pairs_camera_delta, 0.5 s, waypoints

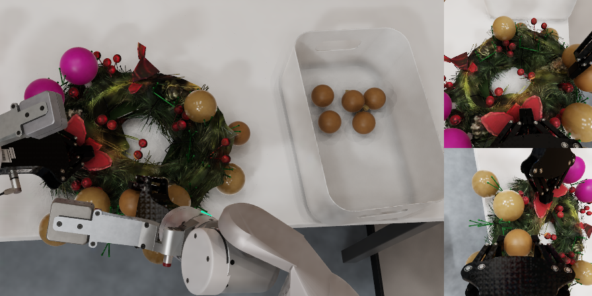R -117 73 761, -49 -13 86, 16 -99 -7, 38. L -186 8 796, 66 -1 75, 32 91 -27, 1. Camera 855, 17 -36 -92

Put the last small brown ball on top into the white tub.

R: position x=+102 y=-64 z=-44 rotation rx=-12.1 ry=-3.1 rz=+29.2 grip=-38 | L: position x=-15 y=+16 z=+16 rotation rx=-2.0 ry=-2.3 rz=+0.0 grip=+2
